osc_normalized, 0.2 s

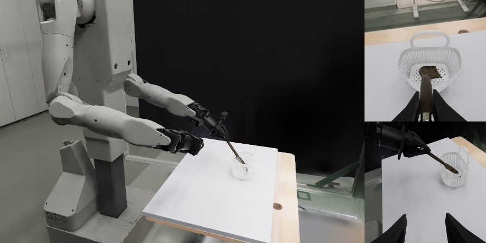R 566 -166 246, 22 89 -40, 93 -32 -18, 44. L 644 101 167, 82 -14 -55, -17 -98 -1, 16. Base. Camera 844 -1145 715, -31 89 -34, 94 33 0

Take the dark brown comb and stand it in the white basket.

[0.000, 0.000, 0.000, 0.000, 0.000, 0.000, -0.01, 0.004, 0.004, 0.000, 0.002, -0.009, 0.005, -0.01, 0.000, 0.000, 0.000]
